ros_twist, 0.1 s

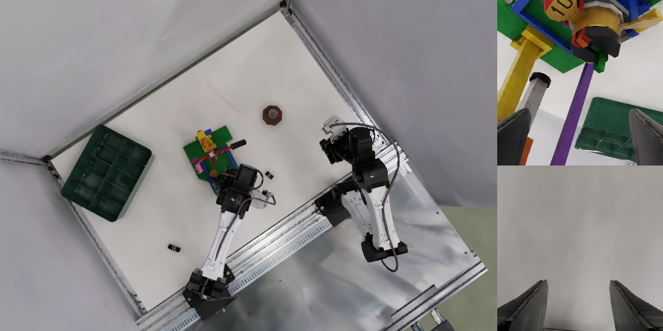R 189 -334 219, 66 6 -75, 9 -100 0, 49. L 280 27 191, 23 -4 -97, -60 78 -18, 73. Camera 205 -15 1425, 6 -4 -100, -56 -83 0

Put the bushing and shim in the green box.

right_twist: {linear: {x: 0.000, y: 0.000, z: 0.000}, angular: {x: 0.00, y: 0.00, z: 0.00}}
right_gripper: {position: 0.049}
left_twist: {linear: {x: 0.008, y: -0.001, z: -0.023}, angular: {x: 0.04, y: -0.03, z: 0.03}}
left_gripper: {position: 0.074}
